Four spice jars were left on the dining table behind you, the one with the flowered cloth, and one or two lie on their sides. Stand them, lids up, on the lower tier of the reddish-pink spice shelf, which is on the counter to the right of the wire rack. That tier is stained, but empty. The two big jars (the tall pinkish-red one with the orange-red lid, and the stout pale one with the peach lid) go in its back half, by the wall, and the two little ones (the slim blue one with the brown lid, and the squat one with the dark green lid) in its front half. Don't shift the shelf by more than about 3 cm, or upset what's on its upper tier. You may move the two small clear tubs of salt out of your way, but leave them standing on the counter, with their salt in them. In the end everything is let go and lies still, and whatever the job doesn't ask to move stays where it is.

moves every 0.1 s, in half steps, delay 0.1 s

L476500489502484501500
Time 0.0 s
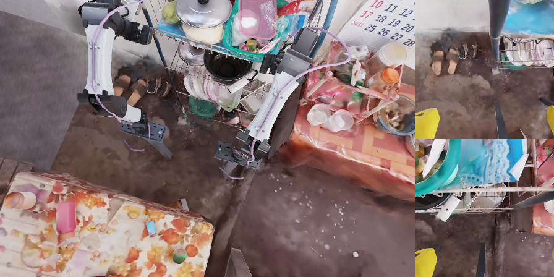C576 R567691360514588545596500471094 L435690399513588546595501470095

L454502479506468500500
L422510458506446500500
L403512443509432498500
L389516437515422498500
L382522439519418499500
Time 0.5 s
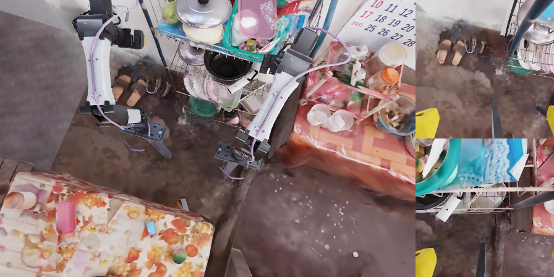C576 R567691360514588545596500471094 L423692392502587549600501495095

L365524449524418504500
L353520461531420508500
R479500494502500499493 L345520454530418512500
R457502491505498497494 L341520445525420515500
R416510482505488497482 L348514426522420518500
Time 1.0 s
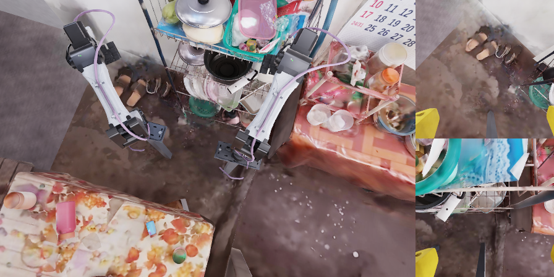C576 R566691360513589544596500472090 L395700378470580551586500551095

R390512477509482496484 L352514412520420520500
R364522474509466498485 L352520402516424519500
R354532473508456500492 L347526401512426518500
R345534475508440500500 L347520399510432517500
R342534478508432500500 L352510396509438521500
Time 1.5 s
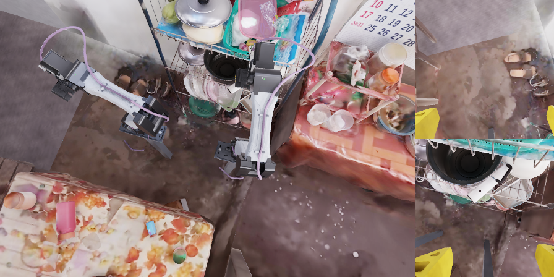C576 R537697354500588547600500500067 L366708357440574530544500590095

R344526472508426502500 L358502387506442522500
R346524465508424502500 L364500381506446524500
R351520447507424504500 L371494372503450528500
R353518431507422504500 L375492365501452527500
R360520413505422503500 L385496359499456527500
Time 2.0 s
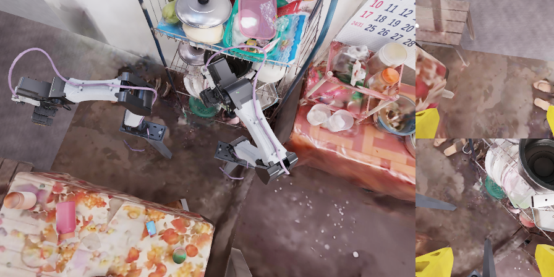C576 R504705344473588539583500556067 L340713331428569504505500600095

R365526400502422501500 L390498354497458526500
R379528387501420496500 L398500348497460526500
R390528379502420494500 L405498344495462528500
R400512378508418494500 L415502340493462527500
R407496378514416495500 L423508339493464525500
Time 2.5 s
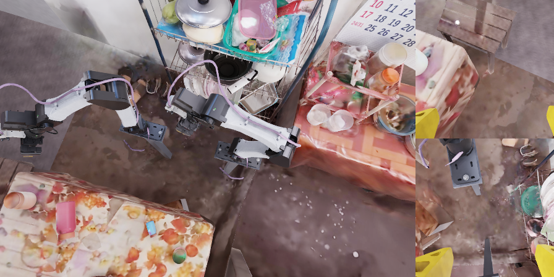C576 R478710319459590516536500593067 L323723301427566481476500597095

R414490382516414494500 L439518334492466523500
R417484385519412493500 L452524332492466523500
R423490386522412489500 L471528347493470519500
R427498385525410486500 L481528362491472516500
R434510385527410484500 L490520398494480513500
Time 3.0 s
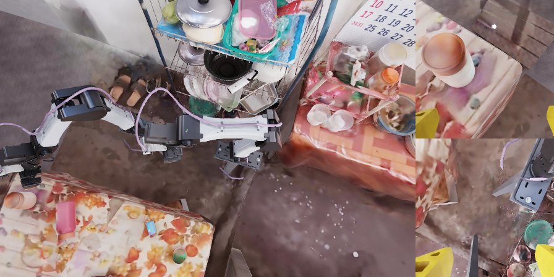C576 R459712289463593497470491595067 L317737268431562462452500588095

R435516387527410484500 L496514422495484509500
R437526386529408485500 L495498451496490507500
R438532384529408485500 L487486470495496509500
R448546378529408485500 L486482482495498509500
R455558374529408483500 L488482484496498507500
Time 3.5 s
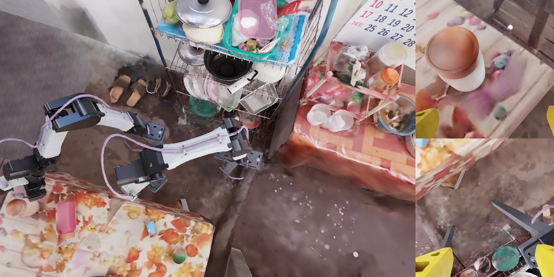C576 R445717266473596494426484565067 L318741260433561458447500585095

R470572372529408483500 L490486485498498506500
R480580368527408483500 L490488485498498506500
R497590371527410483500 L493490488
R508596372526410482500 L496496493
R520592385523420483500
